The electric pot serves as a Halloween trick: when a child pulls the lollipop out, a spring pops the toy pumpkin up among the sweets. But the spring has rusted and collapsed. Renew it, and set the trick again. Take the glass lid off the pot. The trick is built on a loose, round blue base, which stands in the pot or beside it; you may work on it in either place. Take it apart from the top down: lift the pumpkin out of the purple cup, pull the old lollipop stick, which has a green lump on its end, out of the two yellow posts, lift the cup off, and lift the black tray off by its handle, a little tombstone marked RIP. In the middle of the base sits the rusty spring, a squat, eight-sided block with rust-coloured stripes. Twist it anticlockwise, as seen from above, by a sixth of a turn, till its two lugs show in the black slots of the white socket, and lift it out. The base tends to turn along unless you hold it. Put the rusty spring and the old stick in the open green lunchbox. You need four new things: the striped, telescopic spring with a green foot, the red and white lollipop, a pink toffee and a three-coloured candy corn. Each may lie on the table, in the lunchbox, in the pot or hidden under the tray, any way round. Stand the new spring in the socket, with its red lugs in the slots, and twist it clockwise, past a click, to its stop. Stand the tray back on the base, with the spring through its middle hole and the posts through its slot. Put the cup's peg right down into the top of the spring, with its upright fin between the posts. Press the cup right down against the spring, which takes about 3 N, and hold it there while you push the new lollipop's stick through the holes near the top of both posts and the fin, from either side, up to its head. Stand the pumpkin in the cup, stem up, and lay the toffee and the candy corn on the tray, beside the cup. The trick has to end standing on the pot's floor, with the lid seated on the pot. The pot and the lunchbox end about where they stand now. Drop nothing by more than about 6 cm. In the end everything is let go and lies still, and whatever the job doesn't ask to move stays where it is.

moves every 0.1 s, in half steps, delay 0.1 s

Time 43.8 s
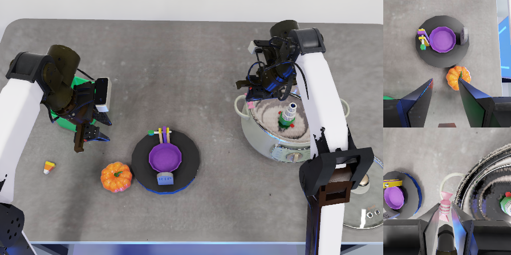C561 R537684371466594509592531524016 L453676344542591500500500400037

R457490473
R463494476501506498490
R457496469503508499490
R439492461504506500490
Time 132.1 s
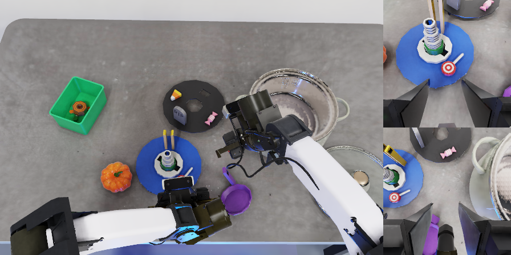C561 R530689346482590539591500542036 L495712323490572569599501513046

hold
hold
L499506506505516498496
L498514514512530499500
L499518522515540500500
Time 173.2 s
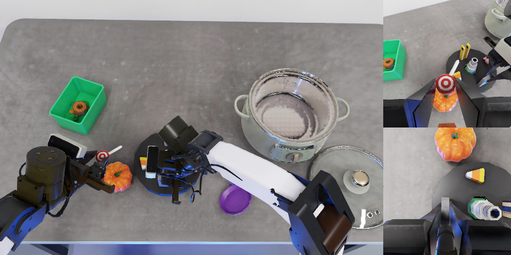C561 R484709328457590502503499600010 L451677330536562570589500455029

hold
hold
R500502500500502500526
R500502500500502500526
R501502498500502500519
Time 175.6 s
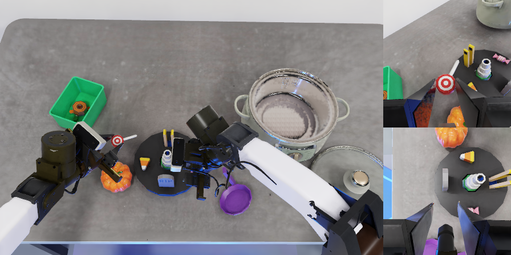C561 R499697327457590504506498600035 L457688346548554569573519434029

R569496488 L516524536517522506490
R568496487 L517524539518522504490
R571498485 L518526542520522505490
R568498486 L518522542518520504490
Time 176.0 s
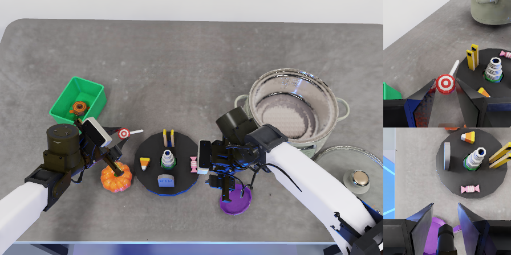C561 R513697326457590504506498600035 L459694354555549568563528428029

R538498489 L518518542521522503490
R511498492 L517518539519522502490
R499498493 L514518531517520501490
R498500495 L513514524515516500490
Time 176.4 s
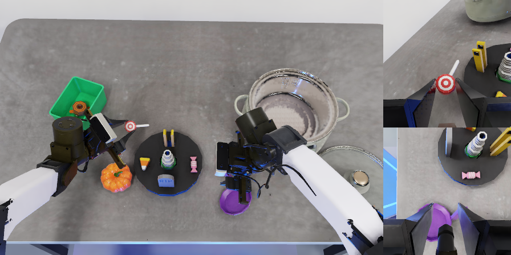C561 R520696325457590504505498600035 L462698362563543565553537424029

R498500495 L511512518511514501490
R498500495 L508510515508512502490
R500500496 L506510511506510501490
L507514510504508500490
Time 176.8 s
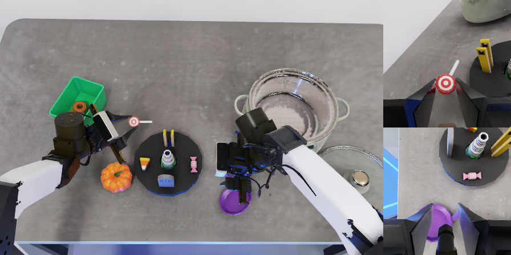C561 R520696324457590503504499600035 L463700366567539563547543423029

L507514510504508500490
L507512510504508500490
L506510507504508500490
L504508502
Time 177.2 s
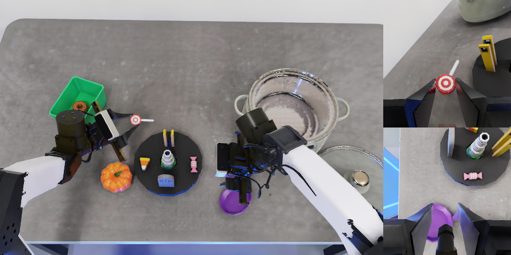C561 R520696324457590503504499600035 L464702368570537561544546423029

L504506497
L502506496
L502506496
L502506496
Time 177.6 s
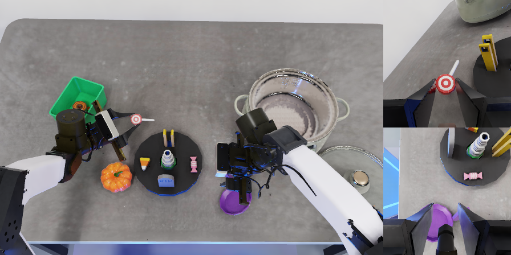C561 R520696324457590503504499600035 L464702368571536561542547423029

L501506498
L501504498
hold
hold
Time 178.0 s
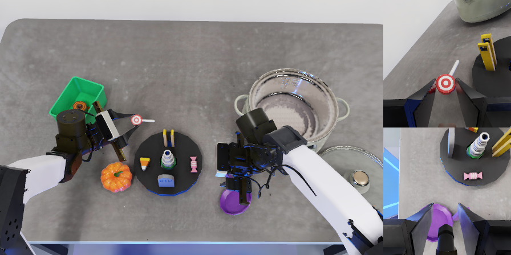C561 R520696324457590503504499600035 L465702368571536560542547422029

hold
R509502518488496497500
R519506535478494496500
R524512538474494494500
R521510525476494495500
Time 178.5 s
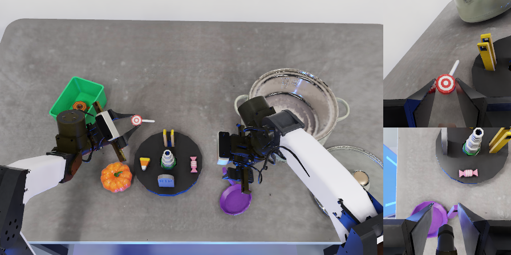C561 R522697329458591495503507600035 L465702368571536560542547422029

R516508518479494497500
R511506510486494498500
R510506507487496499500
R507504508489496499500
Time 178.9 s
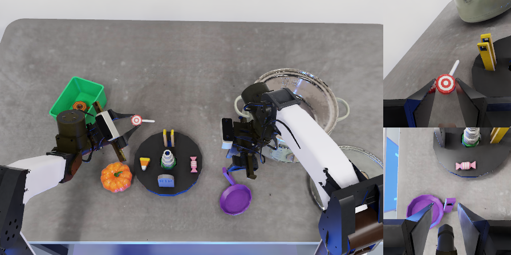C561 R525698334460590484500518598035 L465702368571536560542547422029

R509506509490498498500
R507504508488498497500
R507504508488498497500
R509506509487496499500
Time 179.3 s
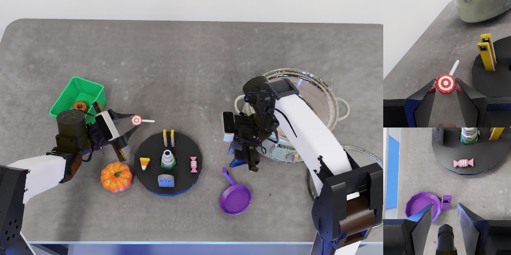C561 R526698336461590479500523597035 L465702368571536560542547422029

R506506505489498499500
R504504500494498499500
R500502496
R500504496
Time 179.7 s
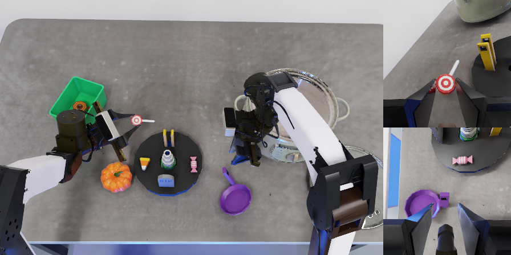C561 R527698338462589475499527596035 L465702368571536560542547422029

R500504496
R499504497
R499502497
hold
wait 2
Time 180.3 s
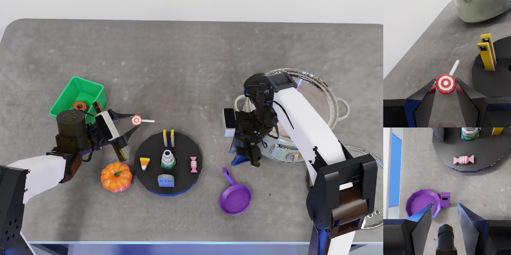C561 R527699337462589474498528596035 L465702368571536560542547422029

hold
R493520490
R486536482499498502500
R487528490
R486520496
R488520497503502504500
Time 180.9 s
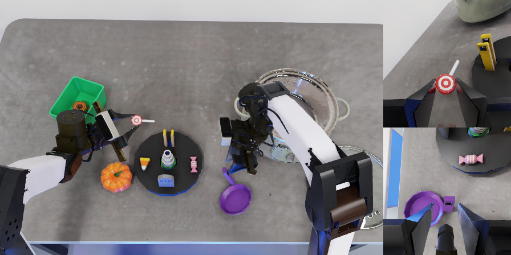C561 R525705334462588471496529595035 L465702368571536560542547422029

R489520495
R493510501
R493508501
R494510499
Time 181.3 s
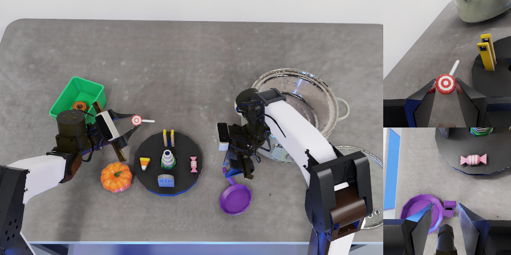C561 R524708333461588471496529596035 L465703368571536560542547422029

R492510498
R491510500
R493508501
R495506502
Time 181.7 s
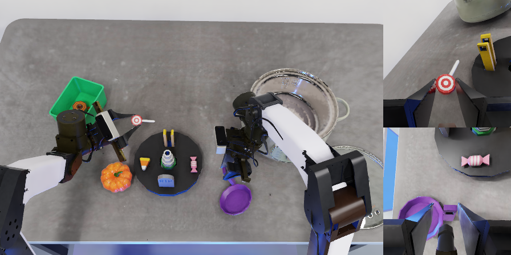C561 R523711332461588471496529596035 L465703368571536560542547422029

R496506500
R496504500
hold
R498498504502500501465
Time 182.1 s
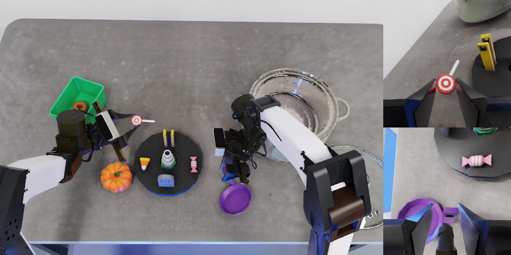C561 R522712332461588472496529596035 L465703368571536560542547422029

R501498503502500501465
R499498502500502500480
R499498502500502500482
R499498502500500500482
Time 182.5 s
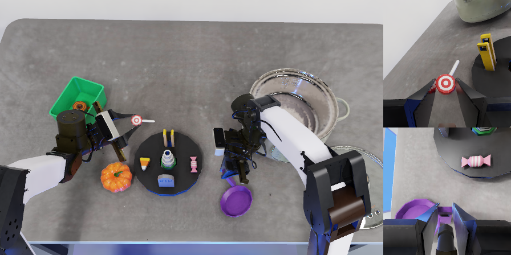C561 R522712332461588472496529596019 L465703368571536560542547422029

R499498502502500501482
hold
hold
hold
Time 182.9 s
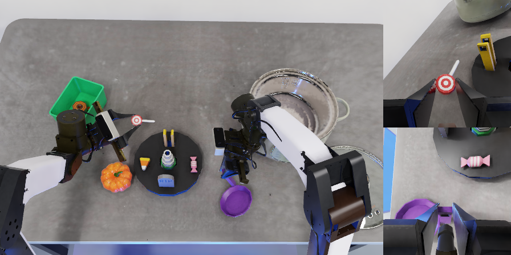C561 R522712332461588472496528596019 L465703368571536560542547422029

hold
R500472500
R500446500
R478430514503502508490
R454430527506504516490
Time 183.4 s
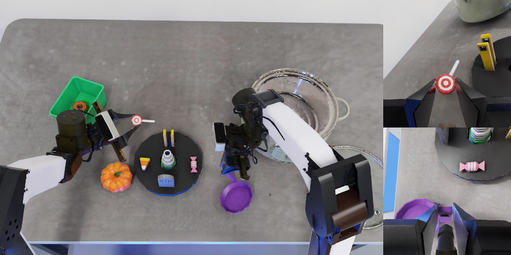C561 R521705334460588474496526596019 L465703368571536560542547422029

R430434542511508525490
R417438550511510529490
R409440557514510531490
R409438559518510533490
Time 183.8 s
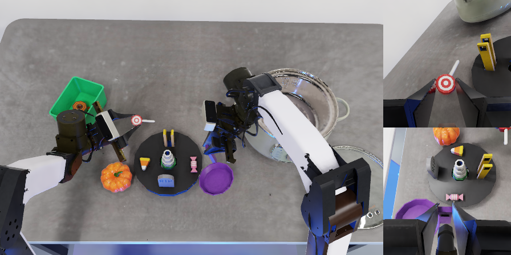C561 R508691342445582484496517598019 L465703368571536560542547422029

R410440562520512533490
R407440563520512533490
R425458551514510526490
R447478537511506518490
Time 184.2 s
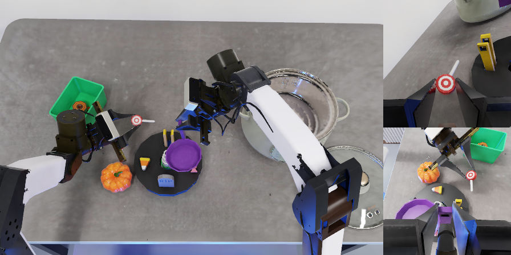C561 R491680352429570497500504600019 L465703368571536560542547422029

R466492526508506512490
R475496519507504510490
R485506513504502506490
R491516509
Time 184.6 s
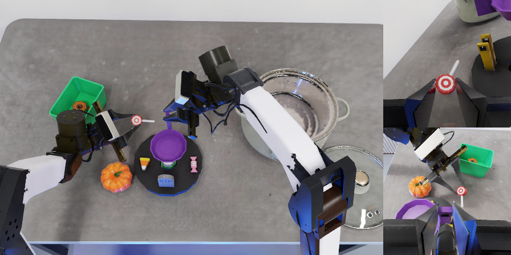C561 R485677356423564502503500600019 L465703368571536560542547422029

R495520506
R496518505
R497518505
R495518506
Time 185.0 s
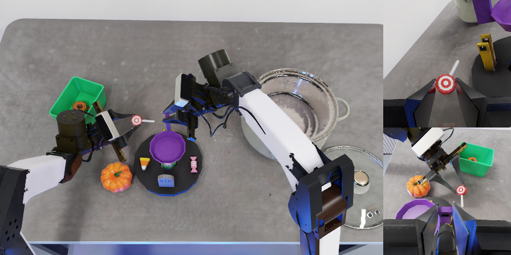C561 R485680357423564502503500600019 L465703368571536560542547422029

R495514506
R497508505
R497506505
R497504505
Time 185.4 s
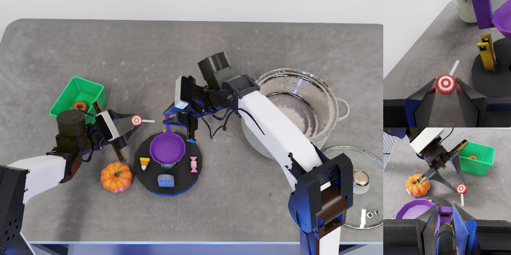C561 R485682357423564502503500600019 L465703368571536560542547422029

R497504505
R497504505
R497504505
R498502504
hold
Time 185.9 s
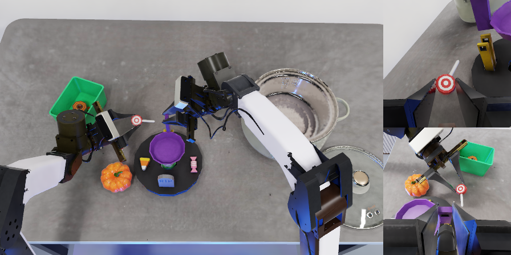C561 R484682357423564503503499600019 L465703368571536560542547422029

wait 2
R499502506496496505490
R499504511492494507490
R503512504493494506490
R504514497
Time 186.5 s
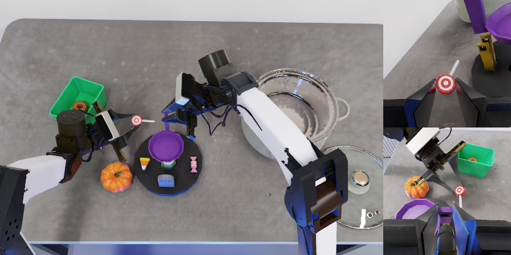C561 R484683359421561500502503600019 L465703368571536560542547422029

R500514496
R500510500
R500512500
R500514500
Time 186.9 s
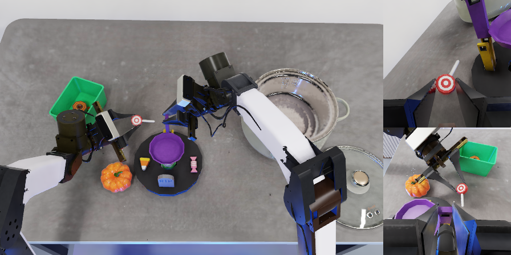C561 R484685358421561498501504600019 L465703368571536560542547422029

R500516500
R500516500
R500510500
R500510500 L502500496496500500490
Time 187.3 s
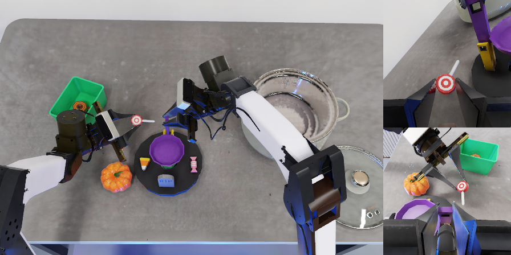C561 R484688359421561498501504600019 L465703368571536560542547422029

R500514500 L503500493491500500490
R501518498 L504500491489498499490
R500516500 L502500492489498499490
R500516500 L502500492488498501490
